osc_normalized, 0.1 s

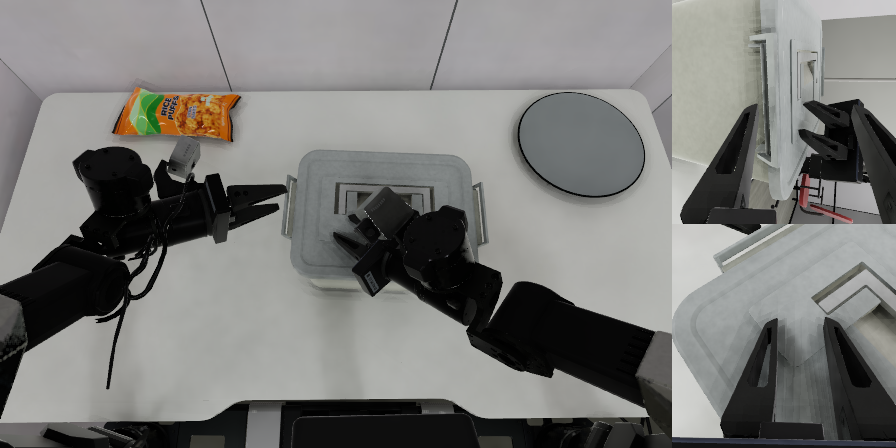R 284 10 157, 58 66 -47, 75 -66 0, 30. L 321 112 173, 37 -90 -25, -1 -27 96, 61. Camera 77 27 673, 38 0 -92, 0 -100 0

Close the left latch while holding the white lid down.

[-0.001, 0.000, 0.016, 0.004, -0.004, -0.001, 0.37, -0.011, -0.006, 0.007, -0.002, -0.009, -0.004, -0.26]
